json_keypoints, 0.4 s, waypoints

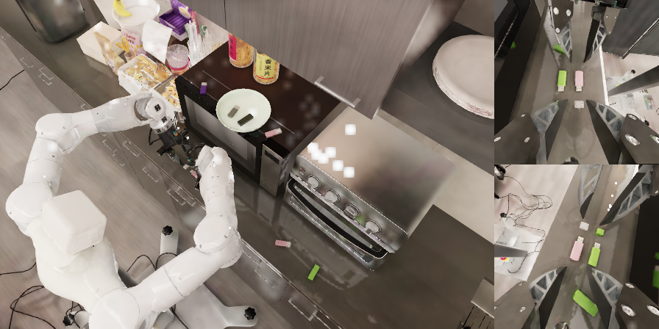R 485 94 38, 5 39 -92, 93 33 19, 32. L 483 191 46, 2 -53 -85, -100 -4 1, 32. Camera 123 -486 1242, 37 35 -86, 69 -72 0
{"right": {"points": [479.2, 47.1, 147.9, 460.5, 85.6, 32.8, 509.1, 102.7, 42.5]}, "left": {"points": [480.3, 254.2, 147.9, 456.5, 189.4, 46.4, 508.6, 191.7, 46.1]}}

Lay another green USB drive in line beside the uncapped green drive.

{"right": {"points": [484.6, 49.3, 165.0, 479.5, 53.9, 42.3, 517.8, 88.7, 53.5]}, "left": {"points": [486.6, 242.4, 155.1, 462.6, 176.0, 54.6, 515.2, 178.3, 54.3]}}
